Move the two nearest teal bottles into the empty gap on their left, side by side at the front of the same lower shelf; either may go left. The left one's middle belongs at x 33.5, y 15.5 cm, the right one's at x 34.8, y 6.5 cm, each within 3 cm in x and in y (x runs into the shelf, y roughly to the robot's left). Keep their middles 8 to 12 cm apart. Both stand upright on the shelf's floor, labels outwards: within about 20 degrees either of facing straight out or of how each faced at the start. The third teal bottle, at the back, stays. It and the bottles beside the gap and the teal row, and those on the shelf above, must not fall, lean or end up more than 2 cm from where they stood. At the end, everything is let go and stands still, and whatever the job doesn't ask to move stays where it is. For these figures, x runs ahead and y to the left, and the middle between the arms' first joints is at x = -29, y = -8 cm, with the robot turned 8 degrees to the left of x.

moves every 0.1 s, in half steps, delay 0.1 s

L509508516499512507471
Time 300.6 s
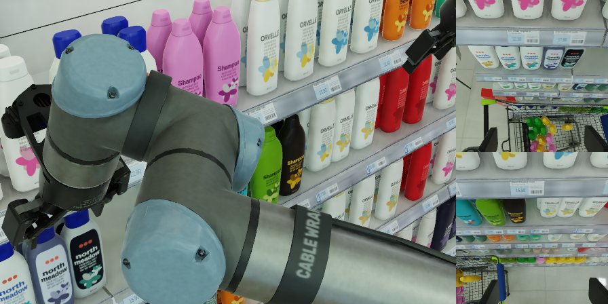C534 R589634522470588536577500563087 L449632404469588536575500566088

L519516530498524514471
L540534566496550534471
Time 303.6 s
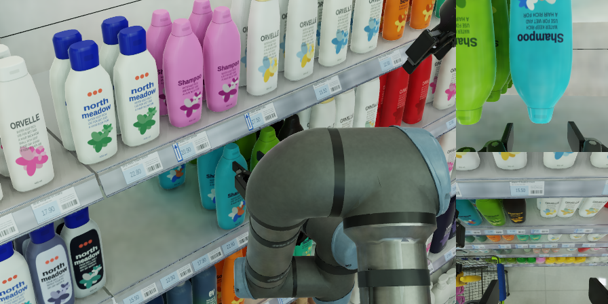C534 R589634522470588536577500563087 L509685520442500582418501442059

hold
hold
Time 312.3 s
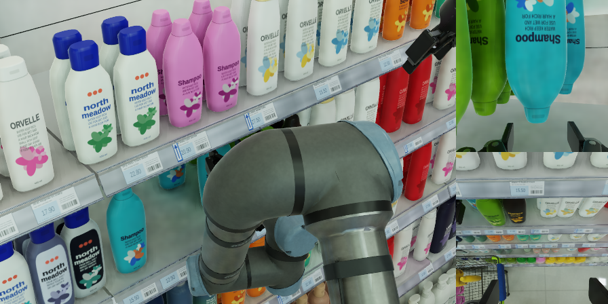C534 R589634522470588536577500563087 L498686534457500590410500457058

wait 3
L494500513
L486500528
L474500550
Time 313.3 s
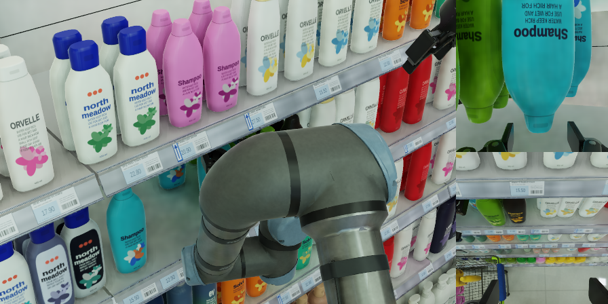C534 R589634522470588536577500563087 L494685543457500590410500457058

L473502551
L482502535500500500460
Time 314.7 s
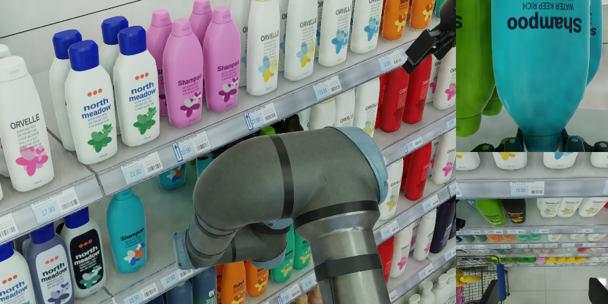C534 R589634522470588536577500563087 L490684550457500590410500457035

L501492499
L501494499
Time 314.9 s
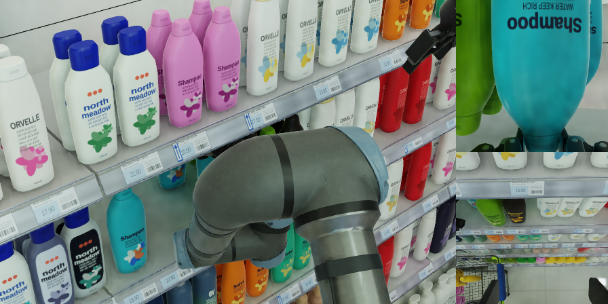C534 R589634522470588536577500563087 L490683550457500590410500457035

L500494497
L500496497
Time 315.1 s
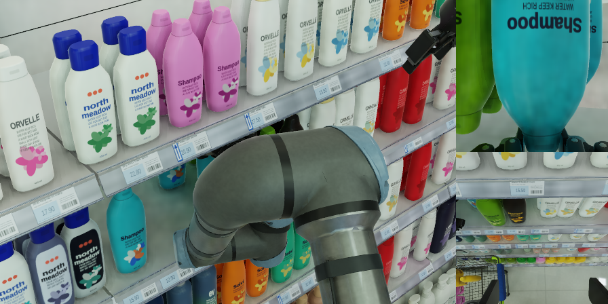C534 R589634522470588536577500563087 L490683550457500590410500457035

hold
hold
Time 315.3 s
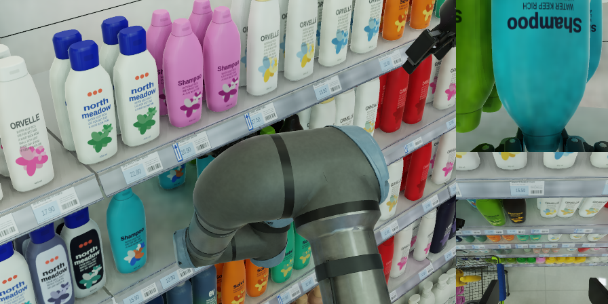C534 R589634522470588536577500563087 L490683550457500590410500457035

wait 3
L489502485500496500490
L477502469500492500490
L454502432500482500490
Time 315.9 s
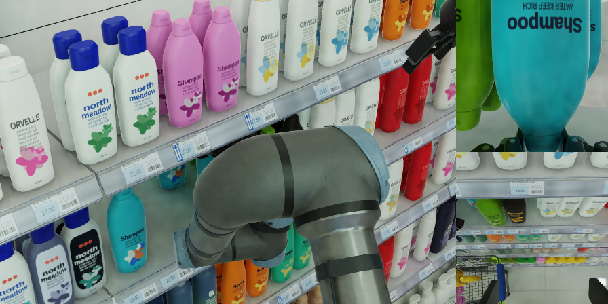C534 R589634522470588536577500563087 L490683549457500590410500457035

L431500400500472500490
L412500370500464500490
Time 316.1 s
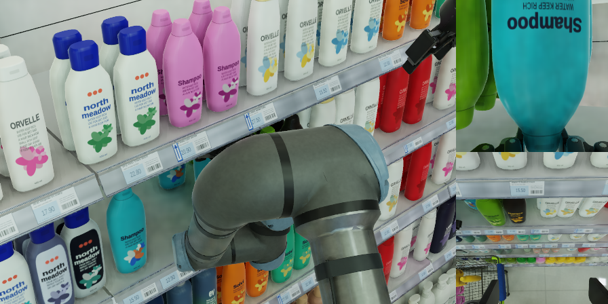C534 R589634522470588536577500563087 L488683546454500589411500454035

L400500351500458500490
L400500348500458500490
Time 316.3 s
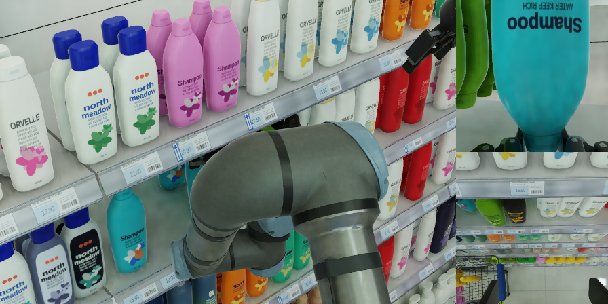C534 R589634522470588536577500563087 L481683537446500584416500446035

L401500352500458500490
L418504375500464500490
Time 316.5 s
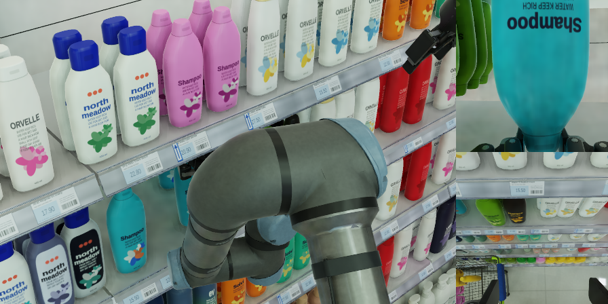C534 R589634522470588536577500563087 L477683530440500580420500440034

L432508396500472500490
L452516425500480500490
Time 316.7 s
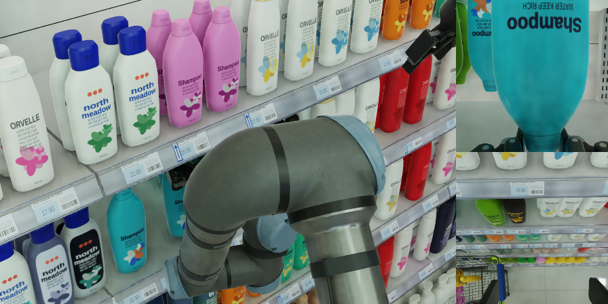C534 R589634522470588536577500563087 L470683520433500574426500433034

L466522448500488500490
L480518469500492500490
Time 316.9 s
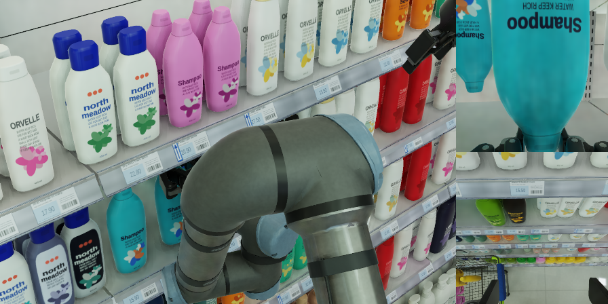C534 R589634522470588536577500563087 L468683516431500572428500431034

L488516484
L494514492
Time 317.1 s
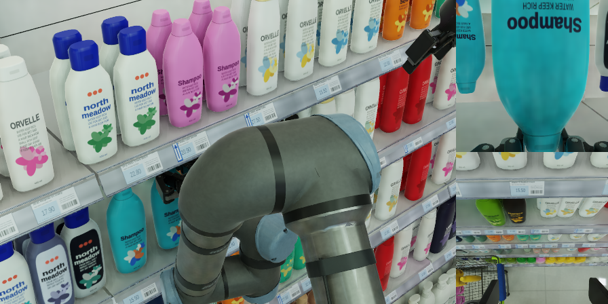C534 R589634522470588536577500563087 L467684514430500571429500430034

L497510497
L499508499
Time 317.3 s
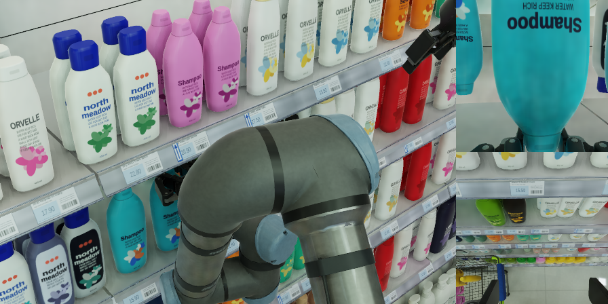C534 R589634522470588536577500563087 L466685514429499570430500429034

L499506499
L500506500
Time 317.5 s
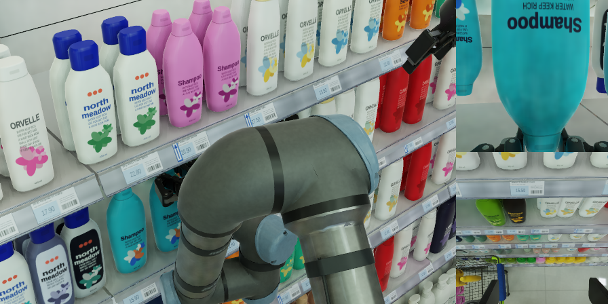C534 R589634522470588536577500563087 L466685513429500570430500429034

hold
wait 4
L500502500497500500524
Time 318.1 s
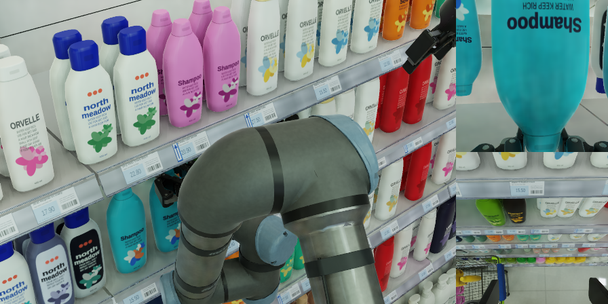C534 R589634522470588536577500563087 L466685513429499570430500429034

L501502499497500500524
L501502499497500500524
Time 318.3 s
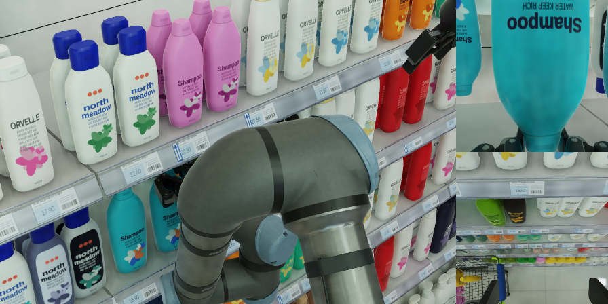C534 R589634522470588536577500563087 L466685513429499570430500429034

L503502497497500500524
L515500486500502500519
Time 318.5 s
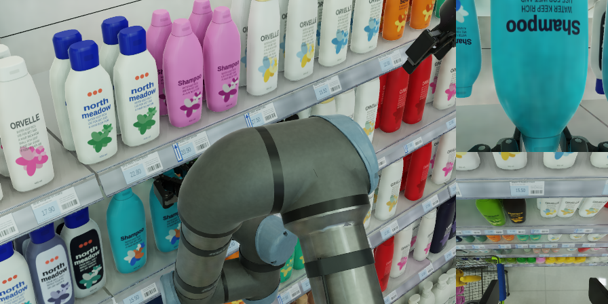C534 R589634522470588536577500563087 L466686513429500570430500429047

L528498474
L553496450
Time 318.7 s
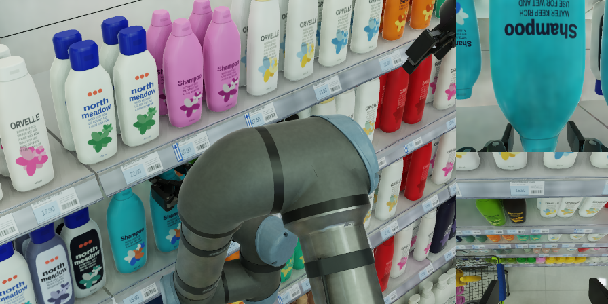C534 R589634522470588536577500563087 L466686513429500570430499429058

L574494429
L589494413
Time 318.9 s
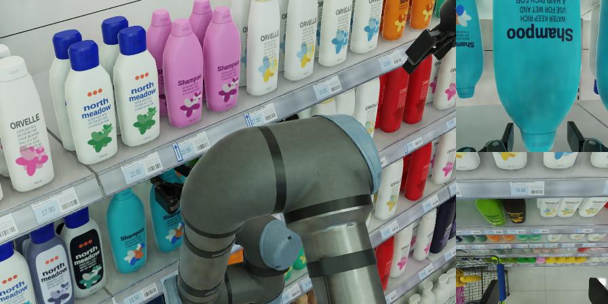C534 R589634522470588536577500563087 L470686509429500570430500429058

L597494404
L591494410
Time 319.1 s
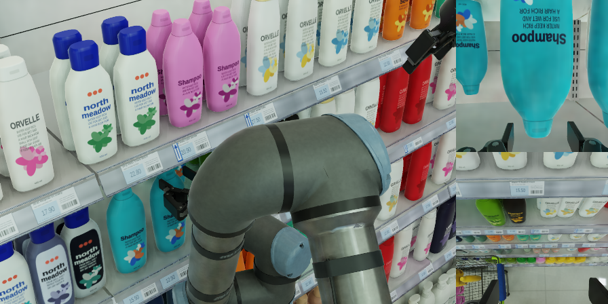C534 R589634522470588536577500563087 L474686505429500571429500429058

L583494419
L566494436
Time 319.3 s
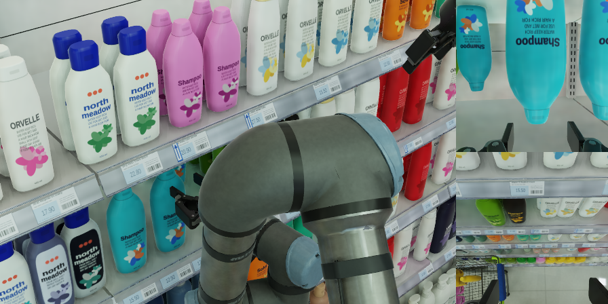C534 R589634522470588536577500563087 L481686498429500571429500429058

L550494451
L534494468
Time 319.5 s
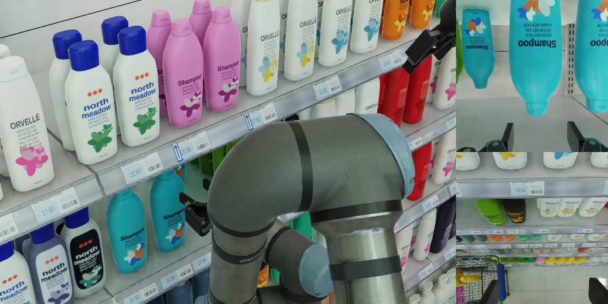C534 R589634522470588536577500563087 L484686495429500571429500429058

L520494481
L511494491
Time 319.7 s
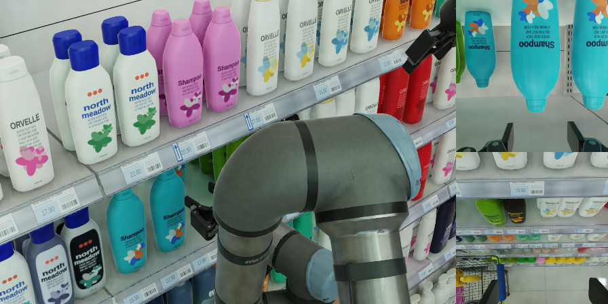C534 R589634522470588536577500563087 L486686493429500571429500429058

L507494495
L504494498
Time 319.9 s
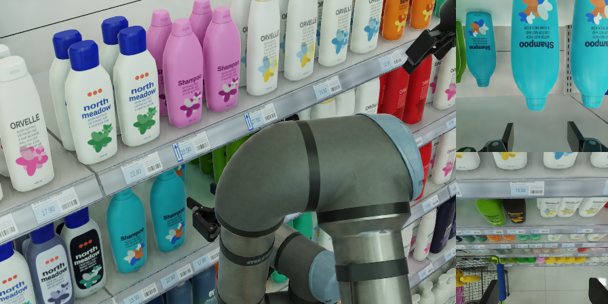C534 R589634522470588536577500563087 L487686492429500571429500429058

L503494500
L501494499
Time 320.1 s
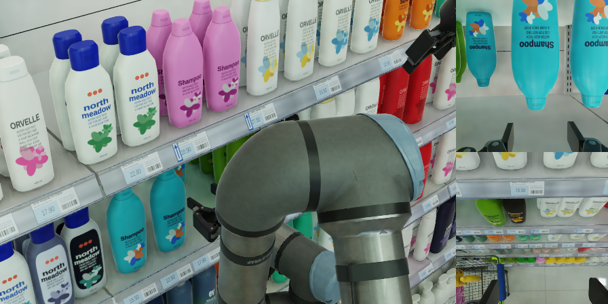C534 R589634522470588536577500563087 L487686492429500571429500429058

L500496500
hold
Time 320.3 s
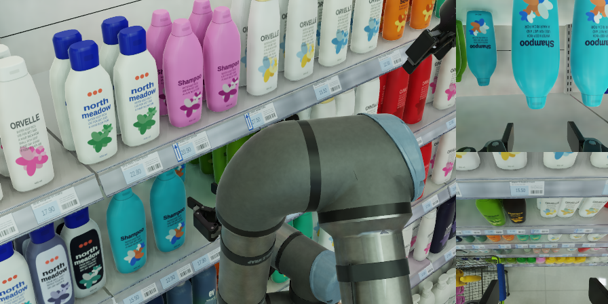C534 R589634522470588536577500563087 L487686492429500571429500429058

hold
hold
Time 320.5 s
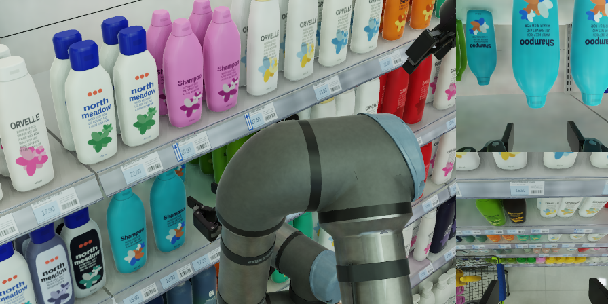C534 R589634522470588536577500563087 L487685492429500571429500429058

hold
hold
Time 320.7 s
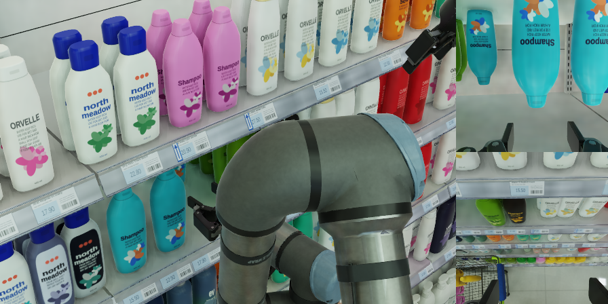C534 R589634522470588536577500563087 L487685492429500571429500429058

hold
hold
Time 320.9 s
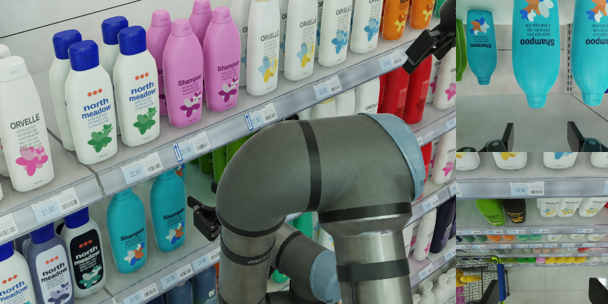C534 R589634522470588536577500563087 L487685492429500571429500429058

hold
hold
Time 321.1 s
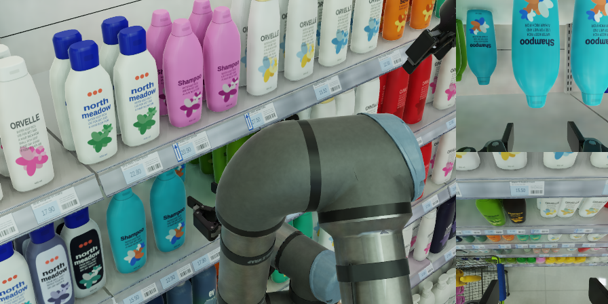C534 R589634522470588536577500563087 L487685492429500571429500429058

hold
hold
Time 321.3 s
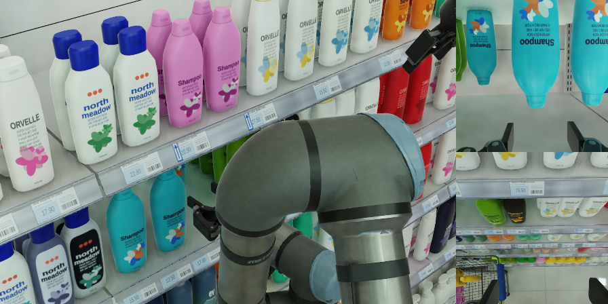C534 R589634522470588536577500563087 L487685492429500571429500429058

hold
hold
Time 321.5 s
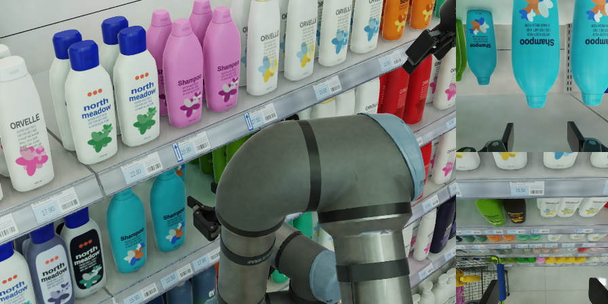C534 R589634522470588536577500563087 L487685492429500571429500429058

done
